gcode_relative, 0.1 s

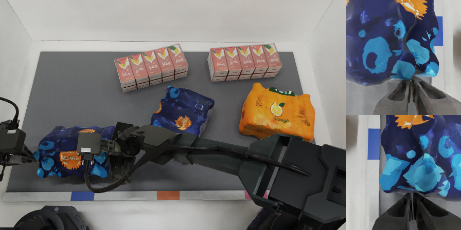R 193 153 147, -1 49 -87, 100 2 0, 0. L 192 368 153, -1 -49 -87, -100 1 1, 0. Camera 5 -2 852, 42 -1 -91, 0 -100 1

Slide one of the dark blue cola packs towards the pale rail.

T2 G91 G1 X-0.4 Y-0.1 Z-0.1 A0.2 B-0.1 C0.2 S0.0
